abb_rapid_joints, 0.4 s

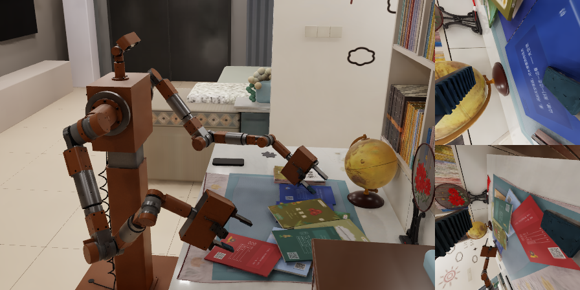R joints 116 -62 -52 -99 53 97 52, 516 -539 161, 79 29 -54, -51 -18 -84, 88. L joints -131 -102 115 -56 -13 38 98, 808 82 57, 73 -45 -51, -43 28 -86, 87. Torso joints 65. Base. Head 0 52. Camera 601 -1718 877, -12 93 -34, 99 12 0
T_ROB_R: MoveAbsJ [116.0,-62.3,-52.0,-98.5,53.3,96.7,51.7], vmax, fine, tool0;
T_ROB_R: g_MoveTo 88.0;
T_ROB_L: MoveAbsJ [-130.6,-102.3,114.6,-55.9,-13.1,38.5,97.6], vmax, fine, tool0;
T_ROB_L: g_MoveTo 86.9;
Set_torso [65.1];
Set_base [0.0,0.0,0.0];
Set_head [0.0,52.0];

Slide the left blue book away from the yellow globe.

T_ROB_L: MoveAbsJ [-129.9,-102.3,114.7,-57.9,-12.5,41.2,96.7], vmax, fine, tool0;
T_ROB_L: g_MoveTo 88.0;
Set_head [0.0,51.9];
